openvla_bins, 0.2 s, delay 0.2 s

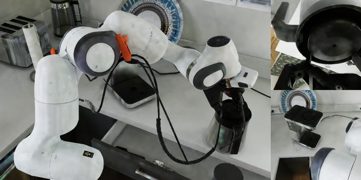R 406 78 1073, 42 68 60, -11 -62 78, 84. Camera 909, 0 -78 -63

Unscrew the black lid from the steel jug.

116 144 138 124 120 135 134
